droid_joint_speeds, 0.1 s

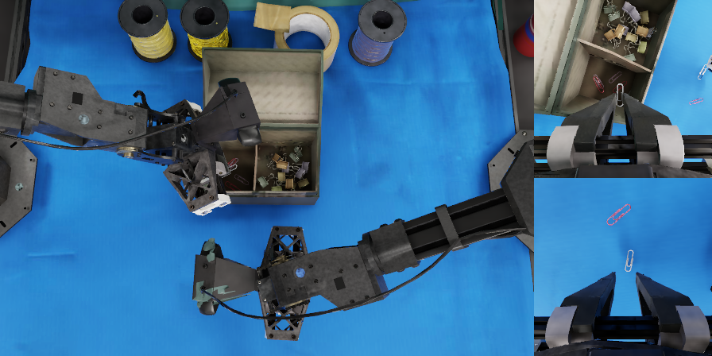R joints 19 31 -4 1 64 21, -151 -30 36, 0 -1 -100, 100 -5 0, 19. L joints 1 2 31 1 31 -20, 12 61 102, 2 -43 -90, -94 -32 13, 7. Camera -159 11 781, 23 -2 -97, 1 -100 2

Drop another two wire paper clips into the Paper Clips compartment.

[-0.03, 0.00, 0.02, 0.05, -0.02, 0.18, 0.66, 0.05, 0.07, 0.02, -0.08, -0.07, 0.40, 1.00]
